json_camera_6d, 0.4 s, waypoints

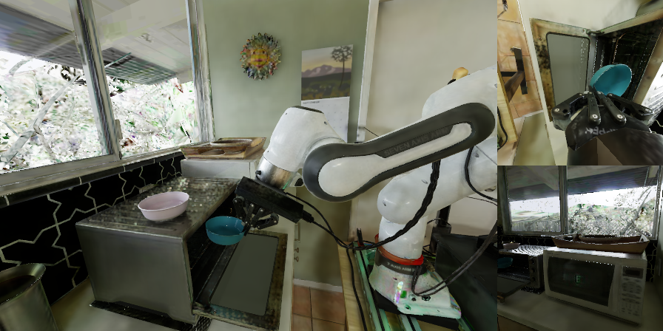R -8 177 509, -37 85 37, -89 -44 11, 4. Camera 476, -4 -97 -23
{"arm": {"position": [-0.008, 0.177, 0.509], "rotation": [-0.258, 0.286, -0.923, -0.892, -0.437, 0.114], "gripper": 0.004}}

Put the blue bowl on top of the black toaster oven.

{"arm": {"position": [0.045, 0.091, 0.506], "rotation": [-0.272, 0.326, -0.905, -0.901, -0.416, 0.121], "gripper": 0.000}}
